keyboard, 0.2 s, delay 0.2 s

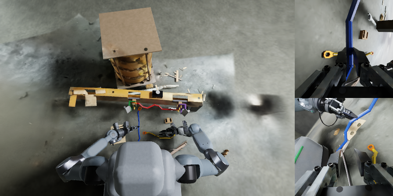R 128 1369 197, -95 29 -7, 15 65 74, 27. L -69 1411 258, 67 65 35, 62 -76 20, 13. Camera 1546, 1 93 36, 100 -1 0

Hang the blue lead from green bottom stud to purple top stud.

R> x1 L> d4 r13 s3 i6 e6 j9 x13
